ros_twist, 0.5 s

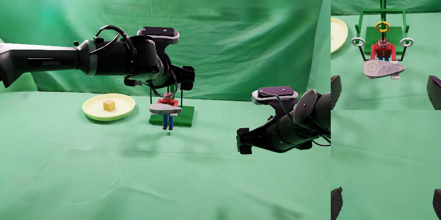R 312 -229 128, 67 19 -72, 27 -96 0, 99. L 396 14 226, 79 0 -61, -1 -100 -2, 99. Camera -273 -99 511, 87 14 -47, 16 -99 0

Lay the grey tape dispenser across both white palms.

finished: true
